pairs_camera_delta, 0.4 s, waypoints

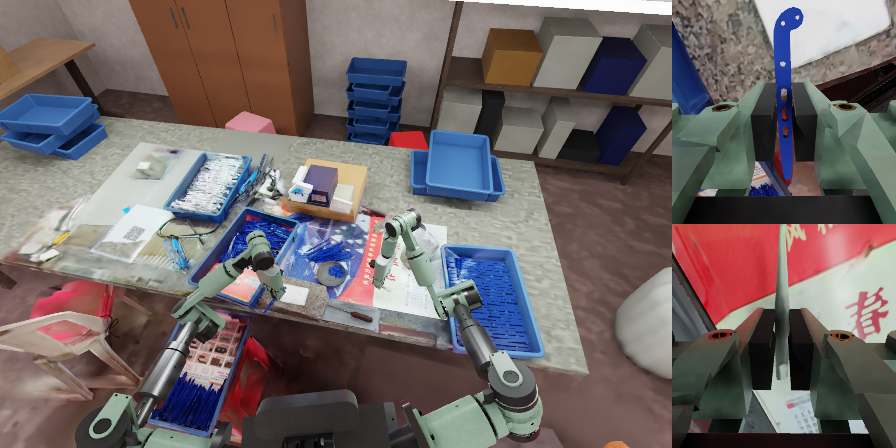R 167 226 1280, -2 64 77, 57 -63 54, 8. L -220 260 1229, 4 65 76, 83 40 -38, 9. Camera 1181, -3 -65 -76

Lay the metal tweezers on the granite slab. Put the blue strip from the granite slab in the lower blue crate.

R: position x=-94 y=+5 z=-22 rotation rx=-0.2 ry=+10.0 rz=+17.9 grip=-8 | L: position x=-66 y=+18 z=-39 rotation rx=-1.1 ry=-18.8 rz=-21.3 grip=-9
